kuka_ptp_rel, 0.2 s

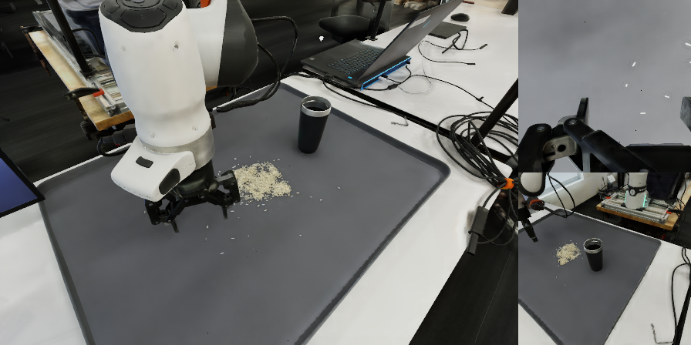R joints -19 44 -4 -88 4 133 -1, 661 -261 63, 0 0 -100, 37 93 0, 85. Camera 921 -353 463, -52 46 -72, 65 76 2

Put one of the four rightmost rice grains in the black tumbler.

PTP_REL {A1 -0.14, A2 1.78, A3 0.15, A4 0.44, A5 0.03, A6 1.25, A7 -0.03}
GRIP(43.5)
